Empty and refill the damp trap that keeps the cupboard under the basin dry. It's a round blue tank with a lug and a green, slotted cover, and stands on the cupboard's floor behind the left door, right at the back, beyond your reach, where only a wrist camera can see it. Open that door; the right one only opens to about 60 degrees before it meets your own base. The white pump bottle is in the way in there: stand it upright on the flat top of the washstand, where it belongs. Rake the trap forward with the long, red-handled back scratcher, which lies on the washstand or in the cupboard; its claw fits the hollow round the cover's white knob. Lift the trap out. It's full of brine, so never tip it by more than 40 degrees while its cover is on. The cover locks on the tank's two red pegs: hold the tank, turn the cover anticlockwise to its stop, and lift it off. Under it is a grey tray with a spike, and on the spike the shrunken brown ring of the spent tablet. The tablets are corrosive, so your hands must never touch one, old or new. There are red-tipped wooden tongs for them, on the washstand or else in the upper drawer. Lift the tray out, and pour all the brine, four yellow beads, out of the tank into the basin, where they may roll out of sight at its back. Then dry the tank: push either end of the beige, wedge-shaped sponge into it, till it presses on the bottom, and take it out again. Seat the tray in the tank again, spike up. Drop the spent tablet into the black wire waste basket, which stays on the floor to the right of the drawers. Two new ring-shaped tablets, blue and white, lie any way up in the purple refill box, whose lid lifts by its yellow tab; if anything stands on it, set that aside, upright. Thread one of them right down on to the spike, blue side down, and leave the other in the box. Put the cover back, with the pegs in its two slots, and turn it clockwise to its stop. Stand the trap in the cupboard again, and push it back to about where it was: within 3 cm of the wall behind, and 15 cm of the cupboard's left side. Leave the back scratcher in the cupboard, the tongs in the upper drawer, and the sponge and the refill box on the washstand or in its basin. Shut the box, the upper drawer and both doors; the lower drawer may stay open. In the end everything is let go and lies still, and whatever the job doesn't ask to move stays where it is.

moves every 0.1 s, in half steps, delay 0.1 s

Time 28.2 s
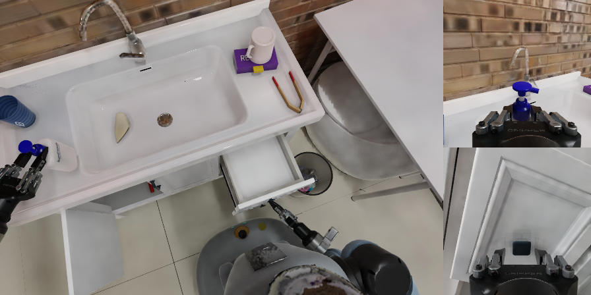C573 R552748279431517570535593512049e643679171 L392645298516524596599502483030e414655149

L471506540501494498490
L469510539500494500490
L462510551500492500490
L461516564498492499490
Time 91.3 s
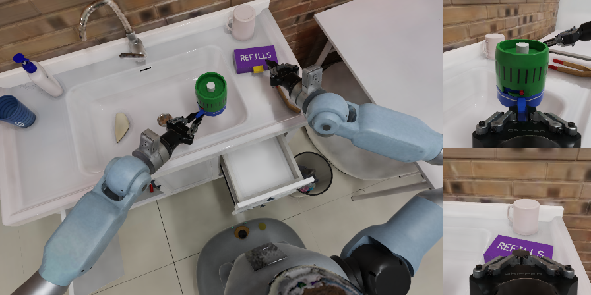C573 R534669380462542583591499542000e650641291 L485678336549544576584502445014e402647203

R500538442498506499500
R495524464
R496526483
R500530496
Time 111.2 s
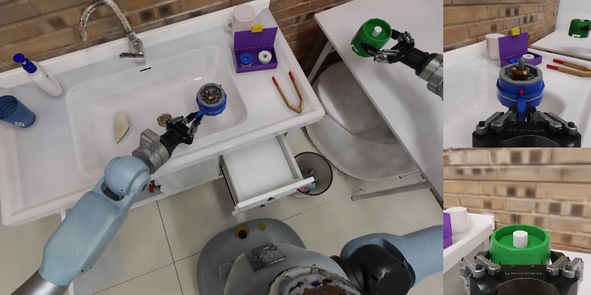C573 R620666403441525577579498561093e670657257 L485678336548544576584502445014e402647203

R536542513496508498490
R536540513496508498490
R543546517500510500490
R554564520498512499490
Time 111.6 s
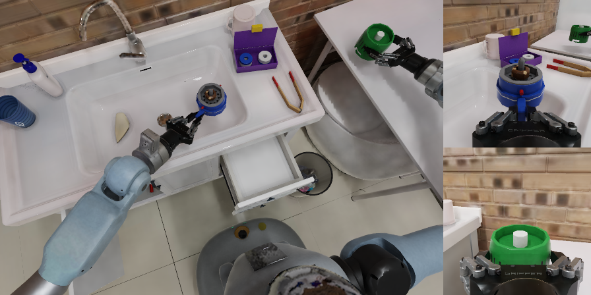C573 R628674406446525580583499556093e670657257 L485678336548544576584502445014e402647203

R538546513498508499490
R526536511
R525538512498504499490
R521542506496506498490
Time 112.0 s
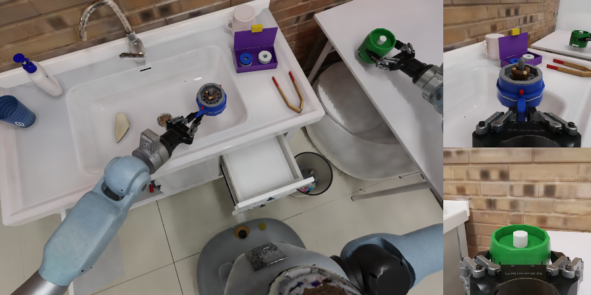C573 R635682409450525583585499552093e670656259 L485678336548544576584502445014e402647203

R512530503
R500516500500500500514
R500510500500500500511
R500506500499500497510
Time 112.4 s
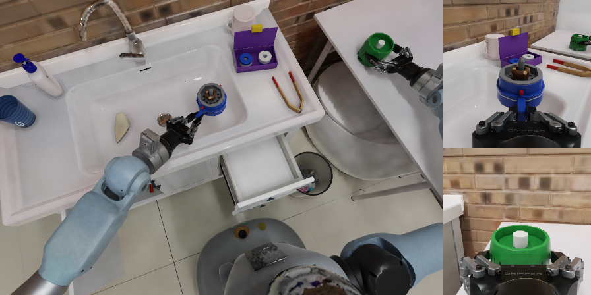C573 R637686410451525584586499551096e669655260 L485678336548544576584502445014e402647203

R500508500
R502504501
hold
R500504500
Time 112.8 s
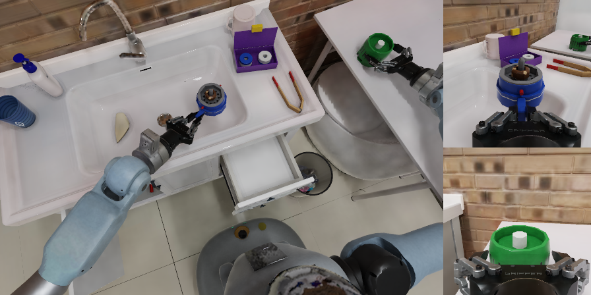C573 R637686410451526584586499551103e669655260 L485678336548544576584502445014e402647203

R500480500
R500454500
R497436501
R498438499
R498466499
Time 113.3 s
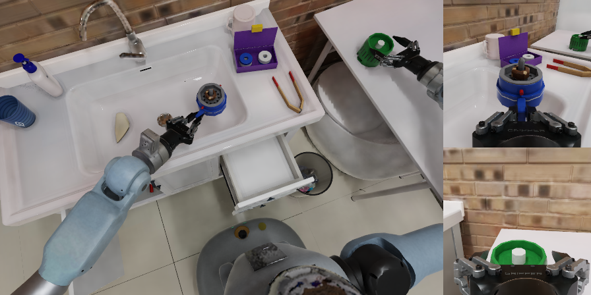C573 R637677410452526583586499550103e670656259 L485678336548544576584502445014e402647203

R498488499
R499506497
R501508498
R500506500
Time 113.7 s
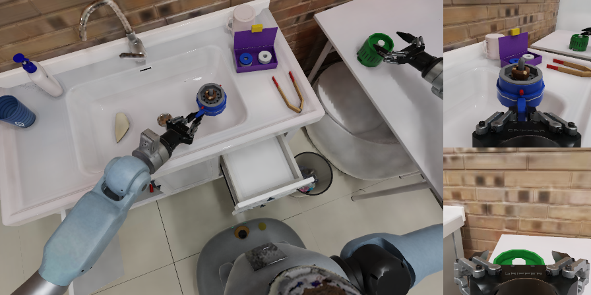C573 R637674410451526584586499551103e670656258 L485678336548544576584502445014e402647203

R500506500
R500506500
R500506500
R500506500
R500506500
R500504500
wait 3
R480494479498494499460
R461484458496490498460
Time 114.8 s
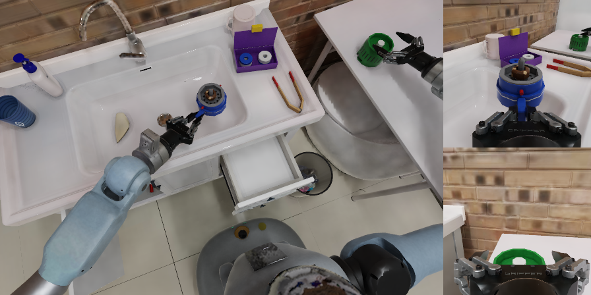C573 R636674409451527583586499551099e670656258 L485678336548544576584502445014e402647203

R448470448498488499460
R458476466500490500460
R458478466498490499473
R454480455497488497485
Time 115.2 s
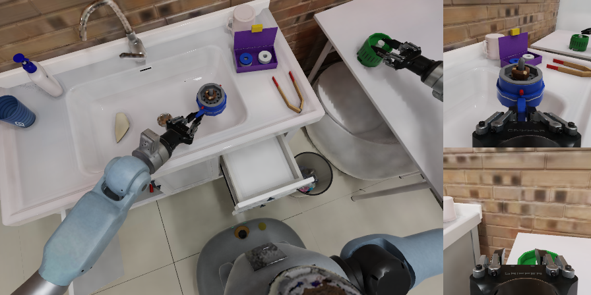C573 R629671401446530579582499557044e671659253 L485678336548544576584502445014e402647203

R443470449499486497500
R461478464500490500500
R457480467500490500500
R449482460498490499500
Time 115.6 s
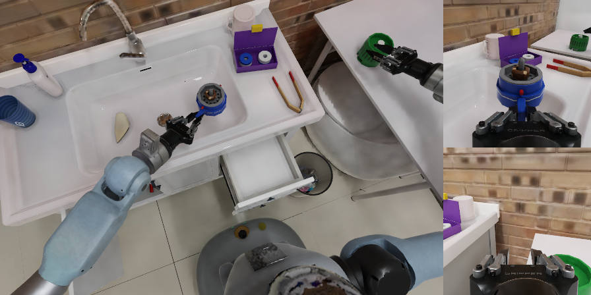C573 R620668393441532574578499563036e672661250 L485678336548544576584502445014e402647203

R436476455499488497500
R456482469501490498500
R453484472502490501500
R446488469500490500500
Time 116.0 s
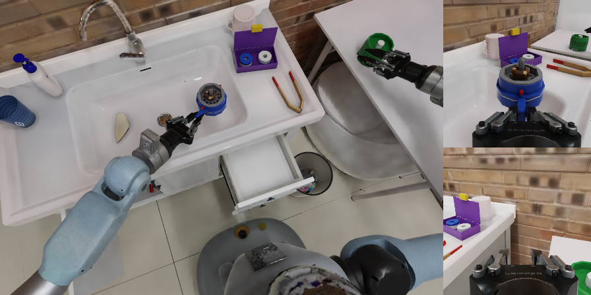C573 R611665386436533569573499568036e672662248 L485678336548544576584502445014e402647203

R431484463500488500500
R452486476500492500500
R451488478502492501500
R441488476502492501500
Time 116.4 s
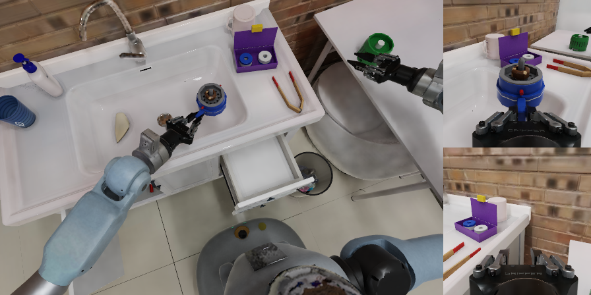C573 R600663381432534565569499573036e672662248 L485678336548544576584502445014e402647203

R426488470502488501500
R449492477500492500500
R449494477500492500500
R439492475502490501500
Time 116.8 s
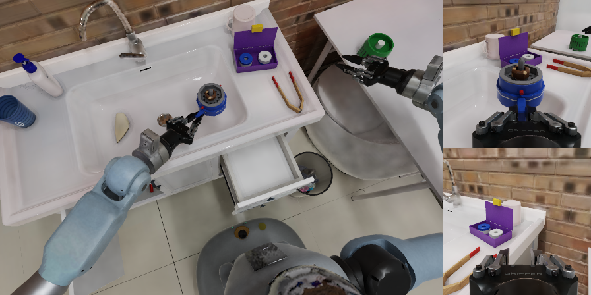C573 R590662376428533561565499576036e672662249 L485678336548544576584502445014e402647203

R426490470502488501500
R450494480500492500500
R451494478500492500500
R439494475501492503500e499484508
